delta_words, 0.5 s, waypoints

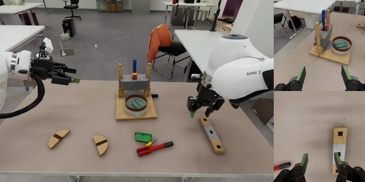R 287 473 458, -1 100 4, 100 1 4, 59. L -244 343 548, 79 44 42, 47 0 -88, 81. Camera 563, 2 61 79, 100 -3 0

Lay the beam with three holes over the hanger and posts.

R right 60 down 25 near 31 tipnear 17 tipright 1 close 1 L right 0 open 1
